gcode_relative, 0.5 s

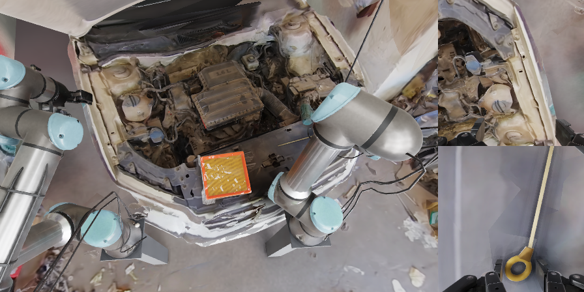R 444 -556 19, 19 5 -98, 88 44 19, 46. L 380 456 416, 48 2 -88, -4 100 0, 87. Camera -192 -3 1046, 51 -3 -86, -6 -100 0

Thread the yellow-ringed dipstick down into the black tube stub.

T1 G91 G1 X-0.8 Y0.0 Z1.0 A0.1 B-0.4 C0.0 S5.9
